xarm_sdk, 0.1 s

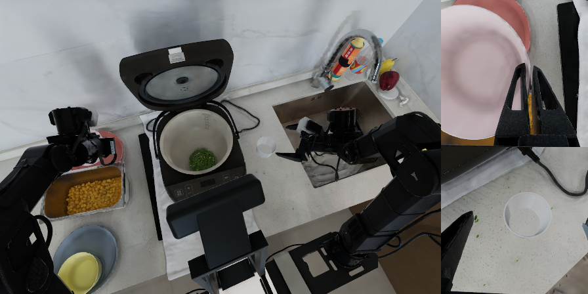R 328 -305 145, 59 56 -59, 70 -71 3, 101. L 504 246 189, 55 4 -83, -19 -97 -17, 5. Camera 133 8 759, 37 -15 -92, -36 -93 1
right.set_servo_cartesian([327.5, -305.0, 144.8, 176.7, -54.1, 47.3])
right.set_gripper_position(846)
left.set_servo_cartesian([504.4, 245.9, 189.1, -168.7, -31.6, -17.1])
left.set_gripper_position(39)

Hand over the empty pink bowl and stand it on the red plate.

right.set_servo_cartesian([323.6, -313.4, 98.0, 180.3, -54.0, 43.8])
right.set_gripper_position(850)
left.set_servo_cartesian([552.8, 270.2, 156.0, -168.0, -32.0, -9.8])
left.set_gripper_position(0)
